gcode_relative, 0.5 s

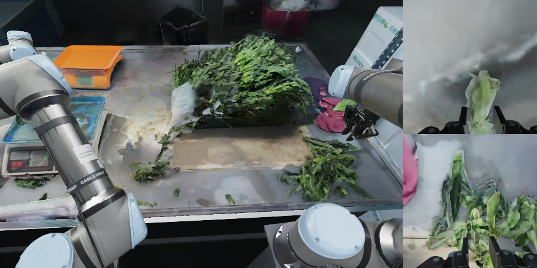R 306 -566 140, 0 1 -100, -100 0 0, 27. L 709 671 20, -33 19 -92, -50 -86 0, 33. Camera -113 5 725, 63 -8 -77, -12 -99 1

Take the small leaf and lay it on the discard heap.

T1 G91 G1 X0.0 Y0.0 Z0.0 A0.0 B0.0 C0.0 S27.7
T2 G91 G1 X0.1 Y-0.5 Z4.9
